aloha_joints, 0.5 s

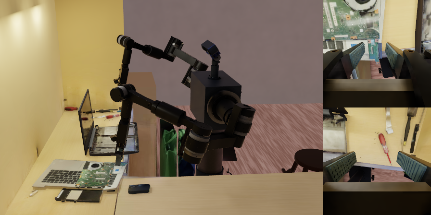R joints 27 42 -79 97 102 30, 535 -356 134, 21 0 -98, 3 -100 1, 84. L joints -16 57 -73 83 -93 152, 559 240 36, 16 -6 -99, -21 -98 2, 47. Torso joints 270. Base. Camera 578 1723 832, -14 -93 -34, -99 15 0
[-0.284, 0.993, -1.271, 1.447, -1.626, 2.648, 0.55, 0.468, 0.726, -1.380, 1.697, 1.788, 0.518, 1.00, 0.270, 0.000, 0.000, 0.000]

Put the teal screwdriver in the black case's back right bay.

[-0.340, 1.018, -1.224, 1.414, -1.671, 2.660, 0.56, 0.468, 0.726, -1.380, 1.697, 1.788, 0.518, 1.00, 0.270, 0.000, 0.000, 0.000]
